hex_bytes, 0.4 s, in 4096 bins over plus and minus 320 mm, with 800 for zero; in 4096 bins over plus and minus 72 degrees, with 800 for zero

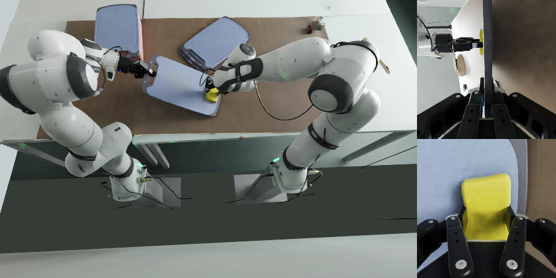R 31 1002 647, -38 93 3, 91 38 -15, 51. L -257 900 683, 91 40 -7, -40 92 5, 8. Camera 1041, 1 93 36, 100 -1 0

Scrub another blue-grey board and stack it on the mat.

86742483480E8237FFDE58028027FF800800800FF2
